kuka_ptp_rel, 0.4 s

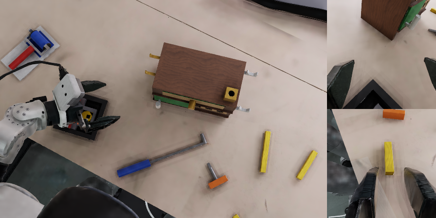R joints 16 -66 13 24 47 -43 68, 141 -245 20, 35 80 -49, 92 -40 1, 31. L joints 13 35 16 -28 -35 34 -38, 233 160 53, 68 -61 -39, -55 -79 27, 82. Camera 146 -27 832, 17 10 -98, 50 -87 0

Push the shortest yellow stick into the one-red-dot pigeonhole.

R: PTP_REL {A1 -2.50, A2 1.59, A3 1.36, A4 1.71, A5 -2.59, A6 0.25, A7 -0.60}
R: GRIP(30.7)
